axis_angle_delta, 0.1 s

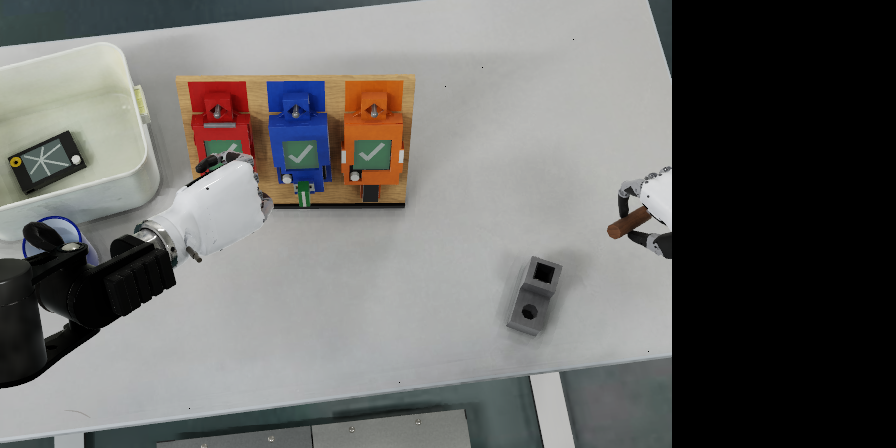R 433 -375 132, 2 60 -80, 88 37 30, 17, tips -63 124 174, -72 164 191, -67 123 143, -86 121 132, -107 126 124. L 476 101 173, 38 10 -92, 26 -97 0, 77, tips 28 95 190, 29 201 196, 40 128 150, 61 130 141, 81 136 135. Camera 92 -1 1117, 35 -3 -94, -8 -100 0

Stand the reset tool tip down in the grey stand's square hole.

right position: -0.7 1.6 0.9; rotation: 0.80 0.03 -0.61 15.6; gripper: 0.0; thumb: 0.0 0.0 0.0
left position: -2.3 5.6 0.7; rotation: -0.32 0.49 0.81 9.8; gripper: 8.2; thumb: 0.0 0.0 0.0; index: 0.0 0.0 0.0; ring: 0.0 0.0 0.0
